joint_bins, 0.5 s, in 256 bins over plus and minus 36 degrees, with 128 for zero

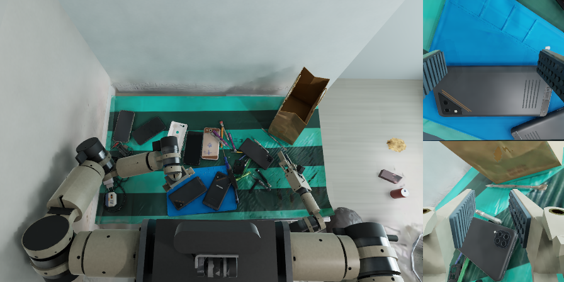R joints 70 -96 63 112 -25 -30 -119, 367 -301 81, 87 26 -41, -10 -72 -68, 31. L joints -143 -94 -20 90 -48 -110 64, 256 145 44, 4 3 -100, 58 -81 0, 76. Camera 72 13 1226, 30 0 -95, 2 -100 1

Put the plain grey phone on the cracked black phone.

200 121 84 113 226 63 217 100 128 128 128 128 128 128 128 255
